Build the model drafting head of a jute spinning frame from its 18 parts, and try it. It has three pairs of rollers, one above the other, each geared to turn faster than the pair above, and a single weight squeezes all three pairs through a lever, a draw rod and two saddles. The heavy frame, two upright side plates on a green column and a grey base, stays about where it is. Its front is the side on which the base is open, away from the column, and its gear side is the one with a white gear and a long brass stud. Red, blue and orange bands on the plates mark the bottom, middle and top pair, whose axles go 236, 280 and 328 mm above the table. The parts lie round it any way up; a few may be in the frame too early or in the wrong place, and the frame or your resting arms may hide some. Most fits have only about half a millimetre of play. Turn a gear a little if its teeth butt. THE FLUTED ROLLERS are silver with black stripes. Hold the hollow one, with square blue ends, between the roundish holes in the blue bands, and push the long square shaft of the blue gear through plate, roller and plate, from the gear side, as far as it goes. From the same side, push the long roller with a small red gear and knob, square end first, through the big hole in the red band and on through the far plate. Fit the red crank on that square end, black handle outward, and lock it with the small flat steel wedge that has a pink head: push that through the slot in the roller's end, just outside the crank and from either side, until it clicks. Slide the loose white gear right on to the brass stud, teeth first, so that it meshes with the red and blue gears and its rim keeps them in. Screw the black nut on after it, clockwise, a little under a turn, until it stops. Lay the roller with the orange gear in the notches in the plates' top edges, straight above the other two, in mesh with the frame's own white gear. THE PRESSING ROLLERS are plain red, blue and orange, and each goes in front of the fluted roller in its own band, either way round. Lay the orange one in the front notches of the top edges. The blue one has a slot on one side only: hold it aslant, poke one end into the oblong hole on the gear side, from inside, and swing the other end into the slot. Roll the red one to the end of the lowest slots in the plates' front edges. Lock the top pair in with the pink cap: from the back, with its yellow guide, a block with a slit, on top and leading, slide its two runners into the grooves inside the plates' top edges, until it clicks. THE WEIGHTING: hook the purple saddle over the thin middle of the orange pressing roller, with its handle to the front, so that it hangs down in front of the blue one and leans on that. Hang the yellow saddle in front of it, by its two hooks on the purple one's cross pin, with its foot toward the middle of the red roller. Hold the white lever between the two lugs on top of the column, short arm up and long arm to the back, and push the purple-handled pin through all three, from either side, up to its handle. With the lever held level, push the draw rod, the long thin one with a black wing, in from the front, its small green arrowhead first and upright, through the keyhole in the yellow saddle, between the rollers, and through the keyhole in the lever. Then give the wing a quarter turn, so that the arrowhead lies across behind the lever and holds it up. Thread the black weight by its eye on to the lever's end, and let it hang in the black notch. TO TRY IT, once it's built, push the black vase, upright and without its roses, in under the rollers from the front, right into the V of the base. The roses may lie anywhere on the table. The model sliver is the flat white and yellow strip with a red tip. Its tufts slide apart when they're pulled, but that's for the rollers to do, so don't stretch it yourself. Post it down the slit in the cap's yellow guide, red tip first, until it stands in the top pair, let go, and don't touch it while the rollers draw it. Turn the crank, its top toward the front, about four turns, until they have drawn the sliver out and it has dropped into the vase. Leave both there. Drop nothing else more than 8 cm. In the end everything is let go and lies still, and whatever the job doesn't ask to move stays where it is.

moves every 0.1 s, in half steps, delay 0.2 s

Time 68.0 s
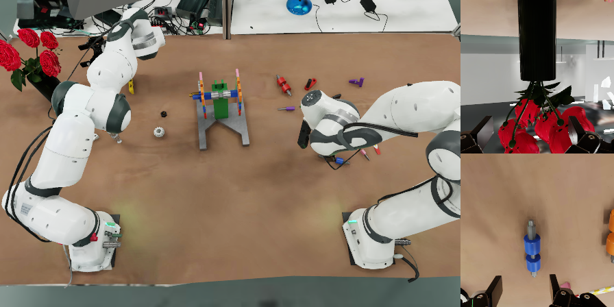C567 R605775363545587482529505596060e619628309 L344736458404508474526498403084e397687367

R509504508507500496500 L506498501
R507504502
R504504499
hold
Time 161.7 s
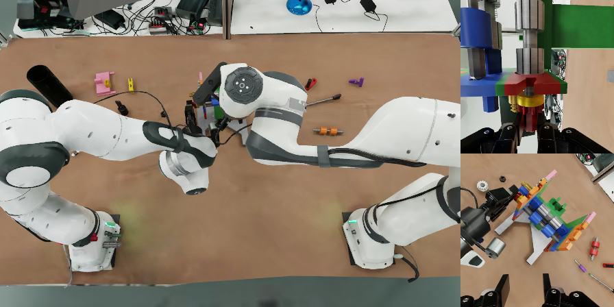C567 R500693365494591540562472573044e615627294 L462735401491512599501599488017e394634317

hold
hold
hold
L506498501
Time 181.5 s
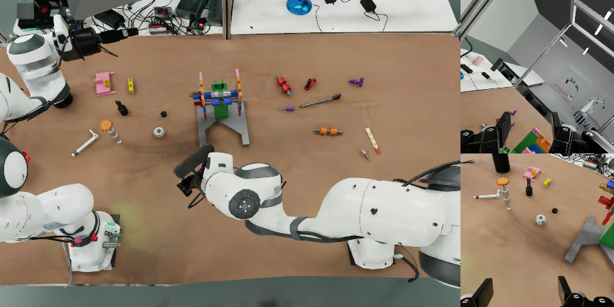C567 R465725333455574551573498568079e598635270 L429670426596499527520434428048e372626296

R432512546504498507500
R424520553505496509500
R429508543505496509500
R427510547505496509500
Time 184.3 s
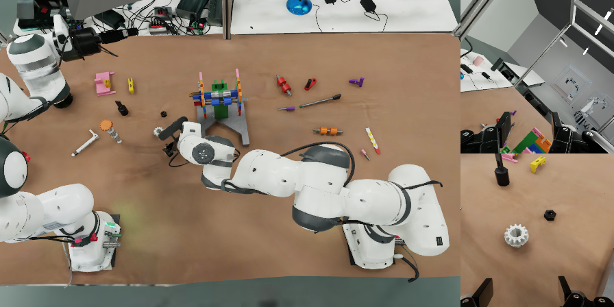C567 R439778385457574552574495567079e554679301 L429670426596499527520434428048e372626296

R432452512502496512500e493530514
R432448509501496510500
R433448507501496510500
R434448508502496512500
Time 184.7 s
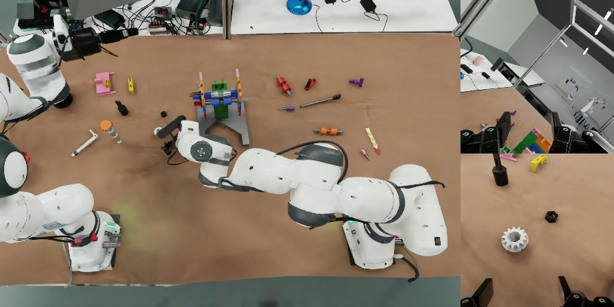C567 R437781388457574551574496567079e552684304 L429670426596499527520434428048e372626296

R436448511502496512500
R438450513502496512500
R441446507501496510500
R442442502501496510500
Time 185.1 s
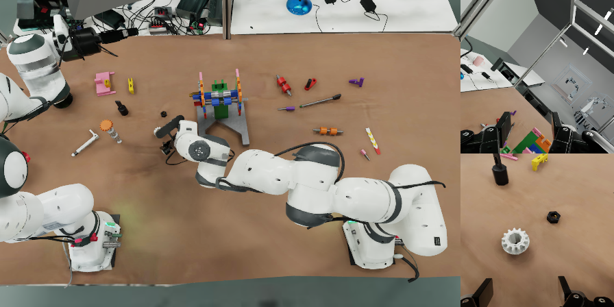C567 R436783390457574552574496567079e552687305 L429670426596499527520434428048e372626296

R443438498501496510500e498508504
R445436496501496510500
R446434495501496510500
R446434495503496510500
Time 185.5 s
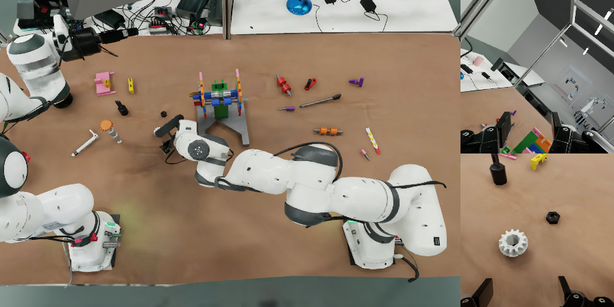C567 R435784391457574551574496567079e551689305 L429670426596499527520434428048e372626296

R448434494503496510500
R448436494503496510500
R448434494503496510500
R448434494503496510500
R448434494503496510500
R448434494503496510500
R448434494503496510500
R454440494502496509500
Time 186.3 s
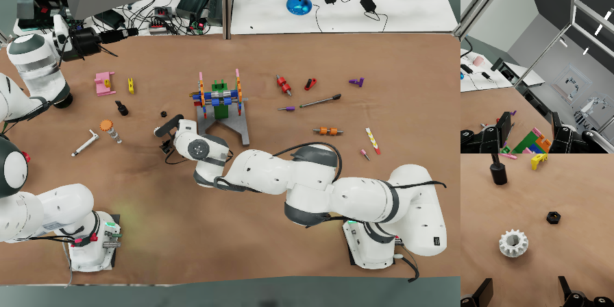C567 R434783391456574551574497567079e551689305 L429670426596499527520434428048e372626296

R466456497502498506500
R482476497
R492488499
R496492501
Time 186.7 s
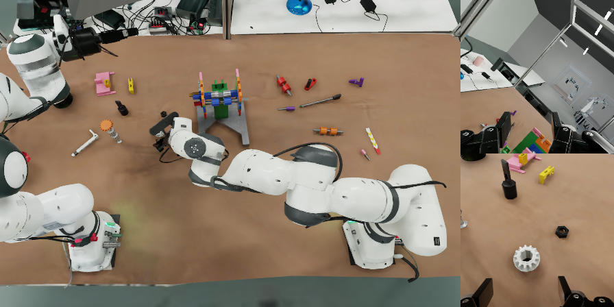C567 R429777390453572552573498569079e551689305 L429670426596499527520434428048e372626296

R496492501
R496492501
R496490501
R496490501
R494492499
R494492499
R494492499
R496492501
R496492501
R497494500
R497496500
R497496500
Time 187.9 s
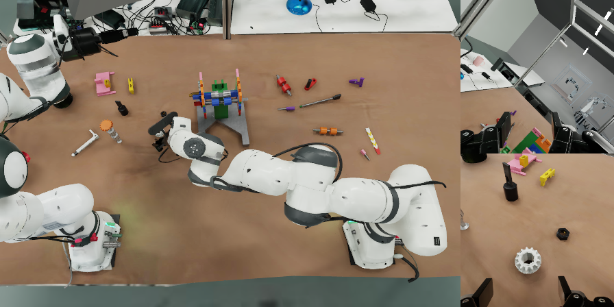C567 R429776390453571552573498569079e551689305 L429670426596499527520434428048e372626296

R498496501
R498496501
R498496501
R498496501
R497496500
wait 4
R491514510
R481528524500500503500
R473540533
R469546538502500506500
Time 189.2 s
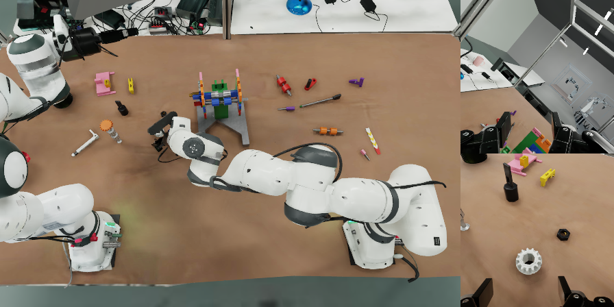C567 R428777390453572552573498568079e551692306 L429670426596499527520434428048e372626296

R468542534501498507500
R469536528501500507500
R471526521498500507500
R474516519497500505500
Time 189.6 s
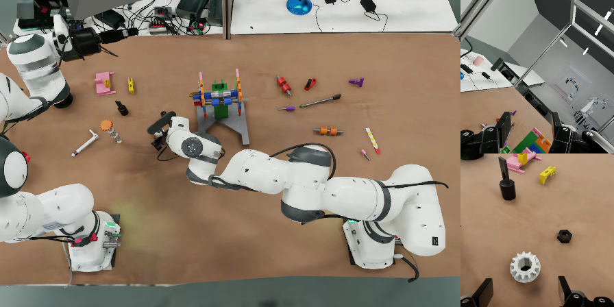C567 R425783395452570553572497569079e551700310 L429670426596499527520434428048e372626296

R477510516497502505500e504552520
R481508518497502505500e505550519
R481508518
R483510517
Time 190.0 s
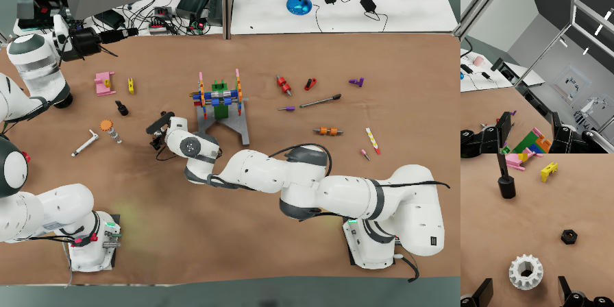C567 R423786397452571552573500568079e551707313 L429670426596499527520434428048e372626296

R486506517
R493500519
R495494519
R498492520
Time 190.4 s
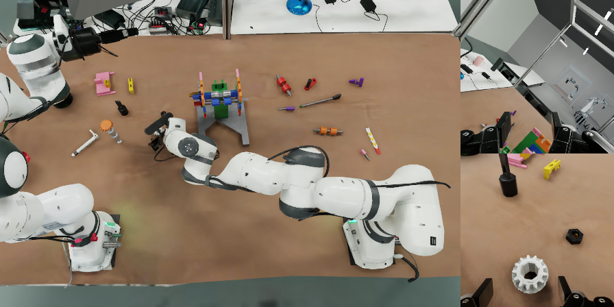C567 R421788396451571552572499569079e551712314 L429670426596499527520434428048e372626296

R500490518
R500490518
R501492517
R501492517
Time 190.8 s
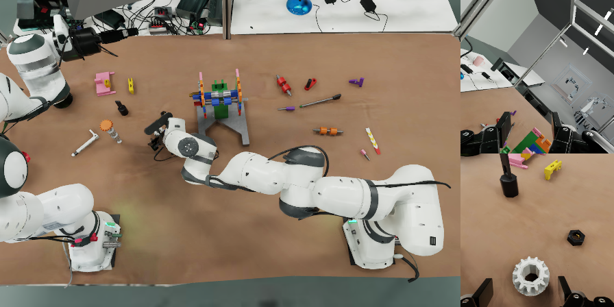C567 R420788397451570552572499569079e552713315 L429670426596499527520434428048e372626296

R503492519
R503492519
R503492519
R503492519
R503492519
R503494516
R501496510
hold
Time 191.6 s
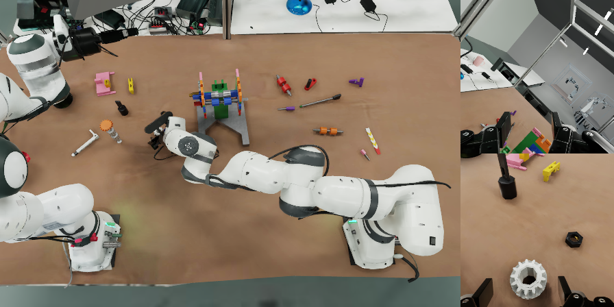C567 R421787399451570552573500569079e552713315 L429670426596499527520434428048e372626296

hold
R497502497
hold
hold
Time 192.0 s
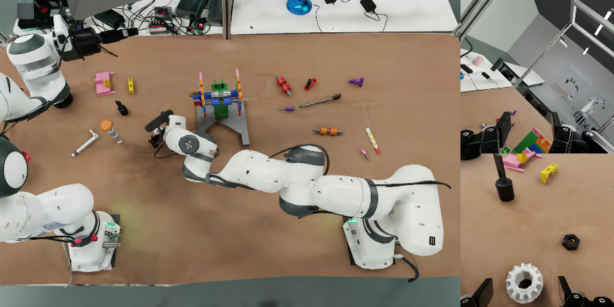C567 R421787399451570552573500569079e552713316 L429670426596499527520434428048e372626296

R499500498500500500460
R499498498500500500460
R500498500500500500460
R500500500500500500460
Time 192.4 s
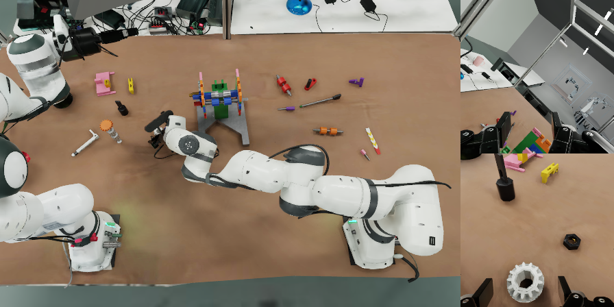C567 R421787399451570552573500569064e552714316 L429670426596499527520434428048e372626296

R500500500500500500460
R500500500500500500460
R500500500500500500460
R500500500500500500460
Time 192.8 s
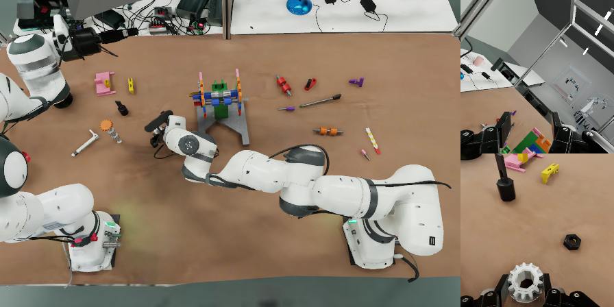C567 R421787399451570552573500569045e552714316 L429670426596499527520434428048e372626296

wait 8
R500486500
R500472500
R500456500
R501444502
R507428496
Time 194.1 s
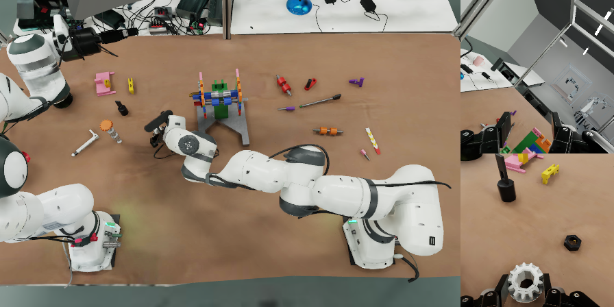C567 R420786399450569552573500569045e552712316 L429670426596499527520434428048e372626296

R516420492
R523400481
R528382469498502494490
R535350455498502494490e505340418
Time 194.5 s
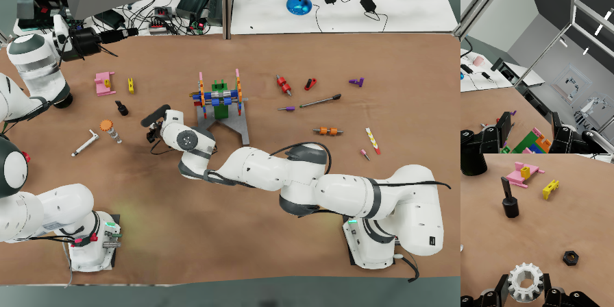C567 R419774400449568553572501569045e552705314 L429670426596499527520434428048e372626296

R545326447496502493490e517326411
R556310443494502492490
R564306439494502492490
R571308441492502494490
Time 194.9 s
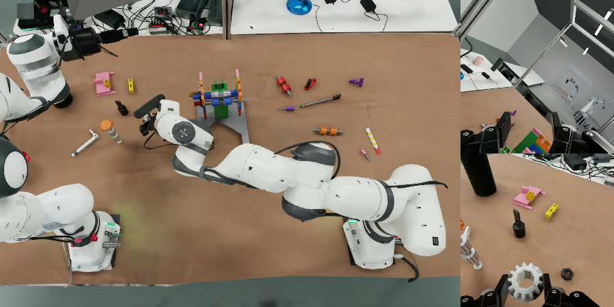C567 R418748396448566554572500570045e553688307 L429670426596499527520434428048e372626296

R572314443492502494490
R572320443494502492490
R568322444495502491490e566388442
R566324445496500493490e566400448
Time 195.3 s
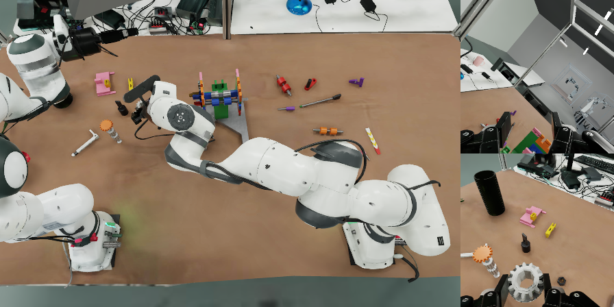C567 R423714389448567553572501569045e559668299 L429670426596499527520434428048e372626296

R563324448499498496490
R557324450501496502490
R557324455505496506490
R558322460509494511490
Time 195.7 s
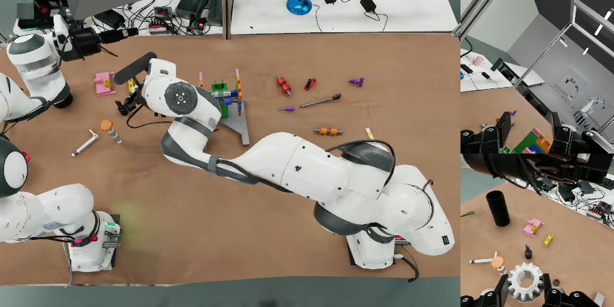C567 R428683382447566553572501570045e567655293 L429670426596499527520434428048e372626296

R556322461512494514490
R556326461511492517490e572438474
R556328464510492518490
R554328468511492522490
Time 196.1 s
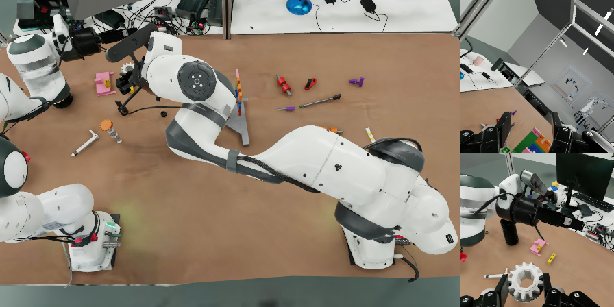C567 R434650375439556556569503573045e576646290 L429670426596499527520434428048e372626296

R549328472509490526490
R549324478508490532490
R548324483508490538490
R549322487504488551490
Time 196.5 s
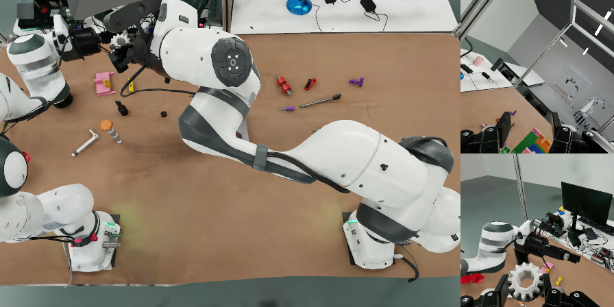C567 R440618369428542556564508576045e585639288 L429670426596499527520434428048e372626296

R549324490500486562490
R548342499488484573490e548474514
R546362508473482580490e534482519
R539402522458484581490
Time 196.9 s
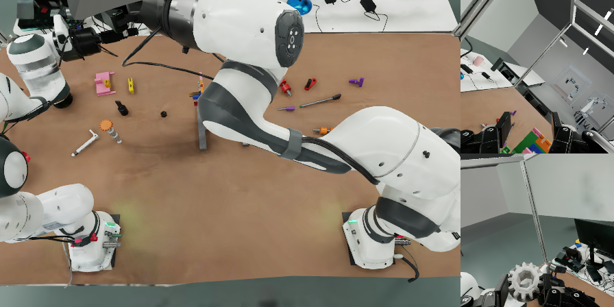C567 R446584365415514551553524581045e591635290 L429670426596499527520434428048e372626296

R532432533449484579490
R524470545438486572490
R522492552431486568490
R519518560424488558490
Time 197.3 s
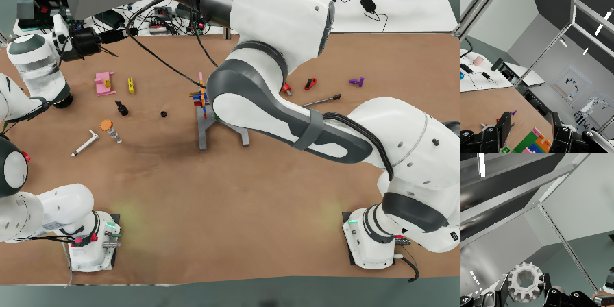C567 R451567366411486543527559576045e592635293 L429670426596499527520434428048e372626296

R517536561417486551490
R512560565411488540490
R509578568404488535490
R504616577400490523490
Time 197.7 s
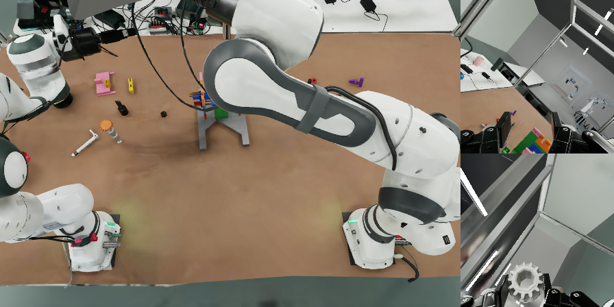C567 R453570375413479544502588547045e590636297 L429670426596499527520434428048e372626296

R495656588398490512490
R491690599401490499490
R491708601403492490490
R488716598416496484490
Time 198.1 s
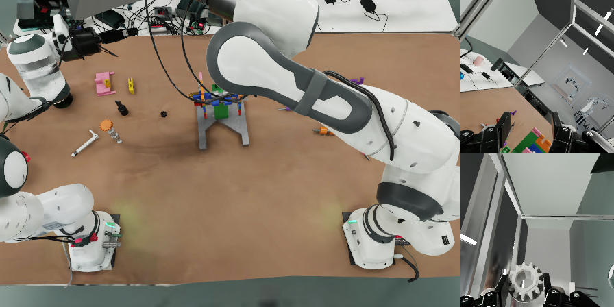C567 R453586388412493546492600500045e591636299 L429670426596499527520434428048e372626296

R489718600427498480490
R487718600437500477490
R484720599441502473490e439544530
R482716601451502476490e429554536
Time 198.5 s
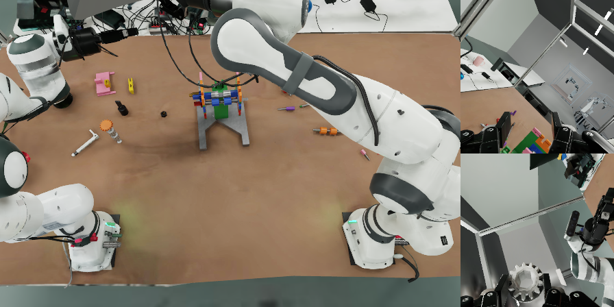C567 R451615402410518540502593463045e588638302 L429670426596499527520434428048e372626296

R479710600461504478490
R476688593469506479490
R478672586471506477490
R479638572477504485490
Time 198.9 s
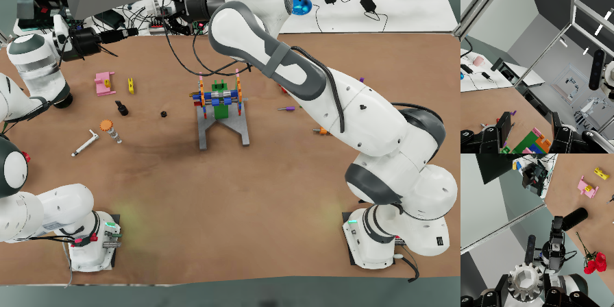C567 R450646416414538534515582445045e581644308 L429670426596499527520434428048e372626296

R482610562484504493490
R488580551490504498490
R492564543493504501490
R494546534494502502490
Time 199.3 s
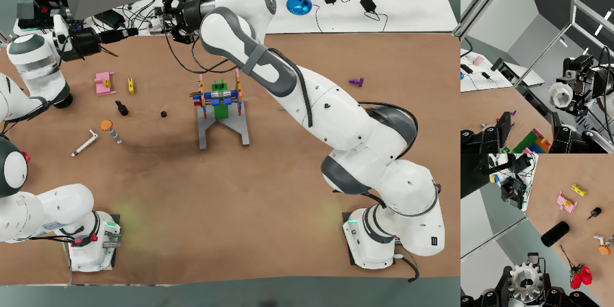C567 R447665426418547532520577439045e573652314 L429670426596499527520434428048e372626296

R499536530
R501522523
R502514514
R502508509
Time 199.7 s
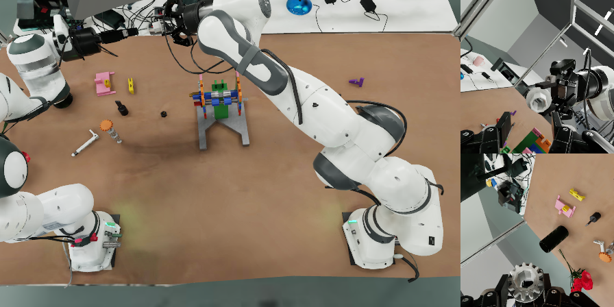C567 R446670430418547532520576438045e571656318 L429670426596499527520434428048e372626296

R503508503
R503510503
R504510505
R504510505
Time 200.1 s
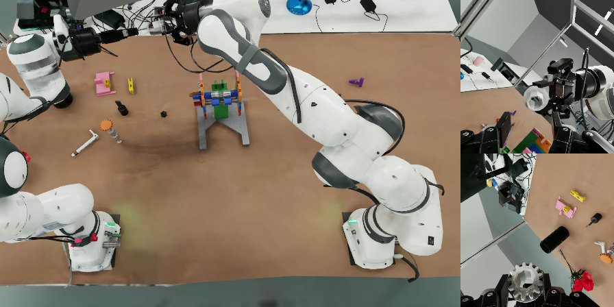C567 R446670430418547532520576438045e571657318 L429670426596499527520434428048e372626296

R504510505
R504510505
R504512505
R504510505
R505508503
R504506502
R503504500
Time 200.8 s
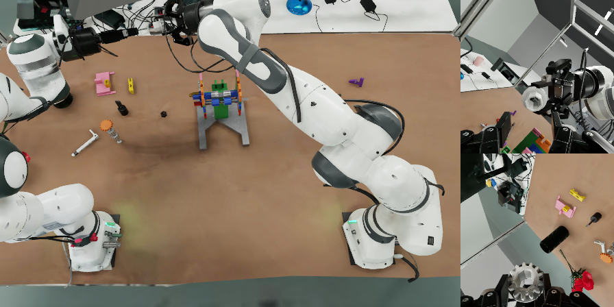C567 R446671431418547532519576437045e571657319 L429670426596499527520434428048e372626296

R503504500
R503504500
R503504500
R503504500
R503504500
R503504500
R502504499
R502504499
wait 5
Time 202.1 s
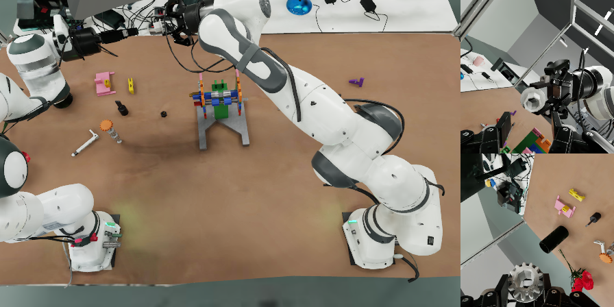C567 R446672431418547531519575437045e571657319 L429670426596499527520434428048e373626296

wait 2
L517500504486498499500
L533502509472498495500
L551504515461496494500
L556502521459496495500
L549498522469494494500
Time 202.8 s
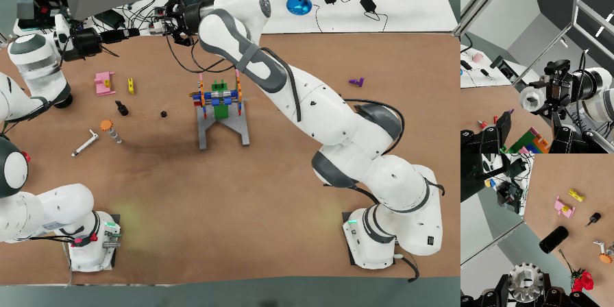C567 R446672431418547531519575437045e571657319 L432670426596500526518427434048e373626296

L543496524481494495500
L536496525488494495500
L535498526491494495500
L532498526493496495500
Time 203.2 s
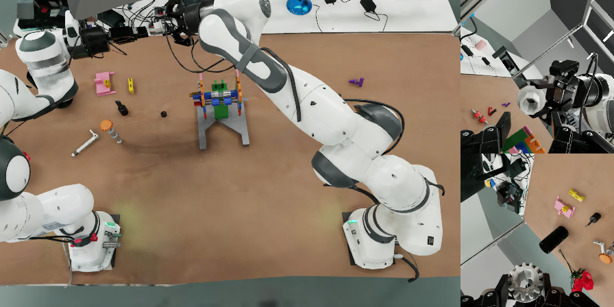C567 R446672431418547531519575437045e571657319 L437671426596504526519420442048e374626296

L526498525495496494500
L526498525495496494500
L527498527495494494500
L530498527495494494500
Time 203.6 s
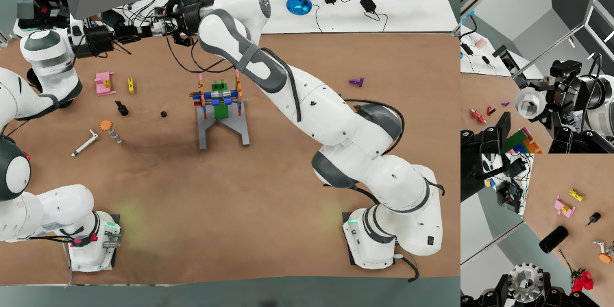C567 R446672431417547531519575437045e571657319 L440671427596504526518420443048e374626296

L529498525496494495500
L524498522496496495500
L518498522496496495500
L512498521496496495500
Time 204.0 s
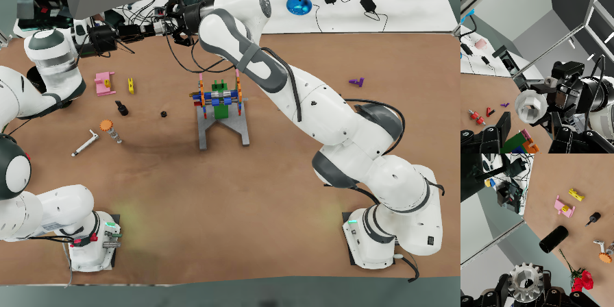C567 R446671431417547531519575437045e571657319 L442671428596504526519420443048e374626297

L512498521496494495500
L511498519496494495500
L513498518496496495500
L513498518496496495500
L513498518496496495500
L513498518496496495500
L513498518496496495500
L513498518496496495500
L511498517496496495500
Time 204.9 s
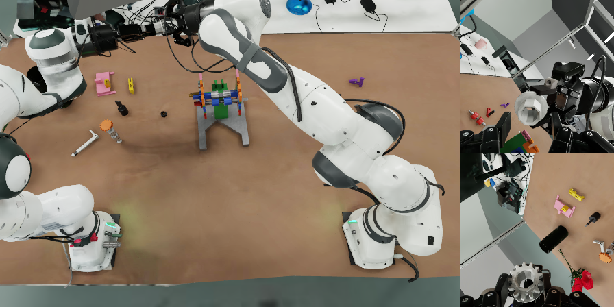C567 R447671431417547531519575437045e571657319 L443671428596503527519420443048e374626298

L507500512
L502500506
hold
hold
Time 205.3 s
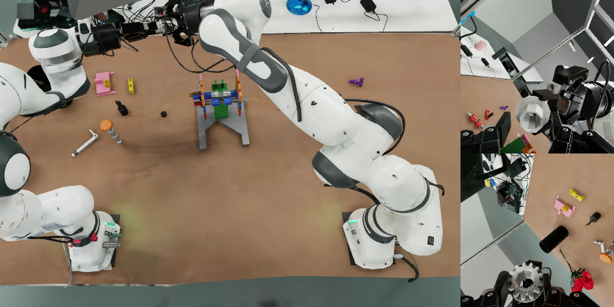C567 R447671431417547531519575437045e571657319 L444671430596502528518419445048e373626299

L498496501
L498496501
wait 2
L497498500500498500460
L499498498500500500460
L499498498500500500460
